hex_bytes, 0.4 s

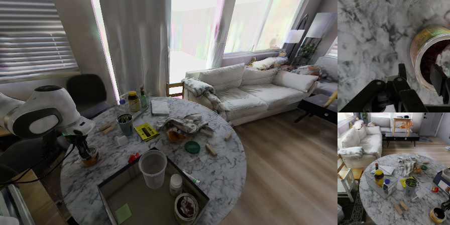R -380 519 391, 0 100 0, -57 0 82, 36. Camera 606, 0 57 82, 100 0 0

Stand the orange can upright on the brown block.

8047FF895800800800986
